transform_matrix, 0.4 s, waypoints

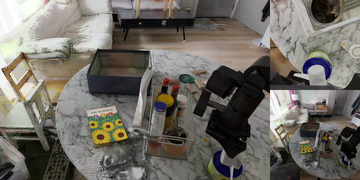R 334 26 136, 5 9 -99, 38 -92 -6, 48. Camera 286 447 585, 60 -51 -62, -63 -78 3
matrix: 0.925 0.376 0.054 0.334 0.371 -0.925 0.087 0.026 0.083 -0.060 -0.995 0.136; gripper: 0.048

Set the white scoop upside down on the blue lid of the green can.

matrix: 0.916 0.400 0.016 0.331 0.400 -0.916 0.015 0.018 0.021 -0.007 -1.000 0.139; gripper: 0.047
